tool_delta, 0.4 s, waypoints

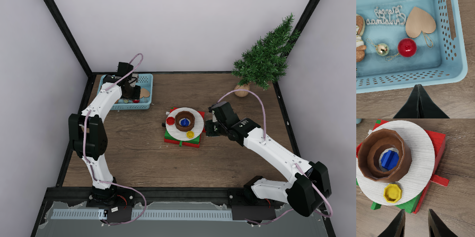R 116 787 436, -34 80 49, 94 27 20, 23. L -243 796 629, 1 88 47, 99 4 -10, 0. Camera 952, -2 85 52, 100 2 0

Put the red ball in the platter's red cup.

R506498470514519475501 L512483541495491499500
